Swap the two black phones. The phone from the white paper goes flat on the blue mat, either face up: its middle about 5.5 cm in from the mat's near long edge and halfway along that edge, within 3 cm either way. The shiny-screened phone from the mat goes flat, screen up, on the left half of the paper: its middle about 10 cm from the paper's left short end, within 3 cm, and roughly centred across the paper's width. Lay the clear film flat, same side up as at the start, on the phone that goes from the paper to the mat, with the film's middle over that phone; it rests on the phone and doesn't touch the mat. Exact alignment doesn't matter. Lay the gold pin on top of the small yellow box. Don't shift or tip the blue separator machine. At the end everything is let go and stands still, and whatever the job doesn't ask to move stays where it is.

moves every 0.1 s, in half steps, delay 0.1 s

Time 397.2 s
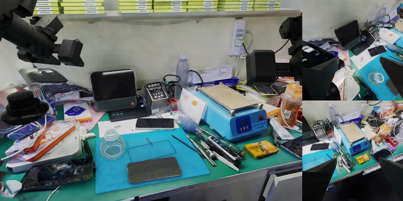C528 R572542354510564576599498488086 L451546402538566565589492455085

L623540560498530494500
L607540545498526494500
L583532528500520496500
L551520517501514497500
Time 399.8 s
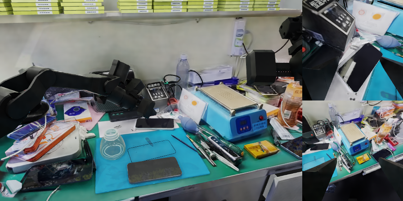C528 R572542354510564576599498488086 L501599421564564543565484426085

L515526507
L515524505
L511522507
L511524507
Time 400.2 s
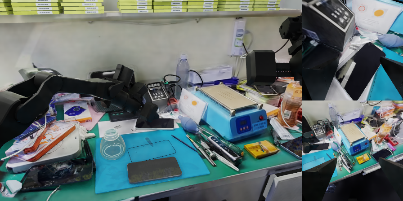C528 R572542354510564576599498488086 L504603422564564542565485425085

L508518505
L503516503
L504518499
L501516491
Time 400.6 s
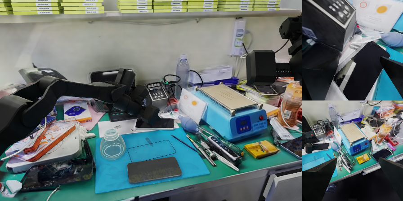C528 R572542354510564576599498488086 L505607423564563543565485425085

L499516485496500501500
L497508480496498501500
L495502476497498503500
L496502474495498504500
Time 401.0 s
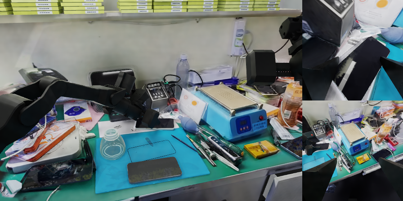C528 R572542354510564576599498488086 L504609419563565542566484426085

L496504474495498504500
L497504475495496504500
L499504475493496505500
L499504475494496507500
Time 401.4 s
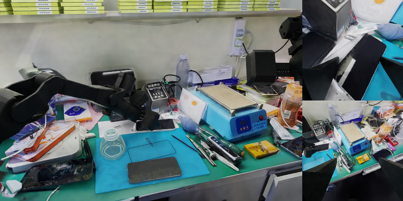C528 R572542354510564576599498488086 L503608415561568542567484428085

L498504473494496507500
L500504472493496505500
L500506472493498505500
L501502474495496504500
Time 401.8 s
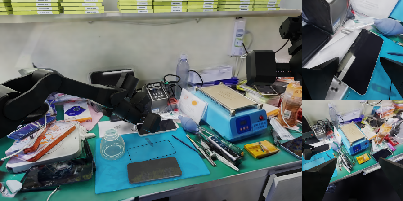C528 R572542354510564576599498488086 L503609410557572540570484431085

L503504473493496505500
L504504477493496505500
L505502479495498504500
L505504479495498504500
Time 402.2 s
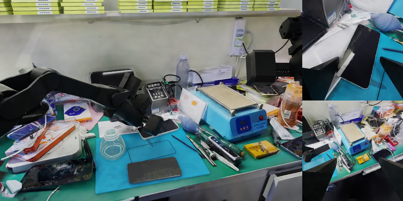C528 R572542354510564576599498488086 L503609405553575539572484433085

L504502481495496504500
L503502486
L502502495
hold
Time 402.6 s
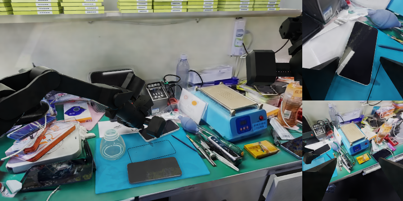C528 R572542354510564576599498488086 L504609403551577539574484434085

L498488501
L496478501
L498480501
L500478500
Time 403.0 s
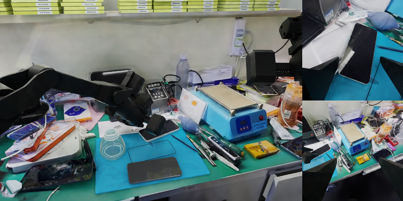C528 R572542354510564576599498488086 L504607403551577539574484435085

L500476500
L500470500
L500480500
L499494498
